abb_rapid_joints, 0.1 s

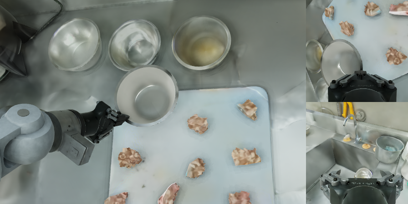R joints -130 35 109 91 39 -22 -75, 309 -591 240, 72 38 -57, 48 -88 2, 102. L joints 71 36 1 -124 -10 -8 18, 378 349 115, 38 -24 -89, -76 48 -45, 2. Camera 153 11 873, 31 33 -89, 10 -95 -31
T_ROB_R: MoveAbsJ [-129.7,34.9,108.8,91.0,39.2,-22.3,-74.7], vmax, fine, tool0;
T_ROB_R: g_MoveTo 101.8;
T_ROB_L: MoveAbsJ [71.1,36.1,0.6,-123.9,-9.8,-7.9,18.5], vmax, fine, tool0;
T_ROB_L: g_MoveTo 2.0;

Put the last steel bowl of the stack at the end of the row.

T_ROB_L: MoveAbsJ [80.6,33.5,-18.0,-124.3,-15.9,-0.6,25.0], vmax, fine, tool0;
T_ROB_L: g_MoveTo 0.0;
